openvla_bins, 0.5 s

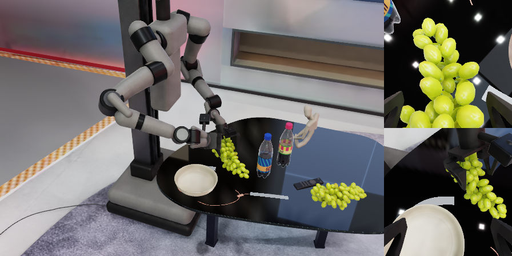R 64 63 1720, 17 15 98, 99 1 -17, 89. L 172 111 1901, 26 97 0, -92 24 -31, 89. Base. Camera 1247, 0 -83 -56

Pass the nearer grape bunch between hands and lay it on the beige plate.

128 128 128 128 128 128 255 131 141 125 127 129 128 132 128 128 128
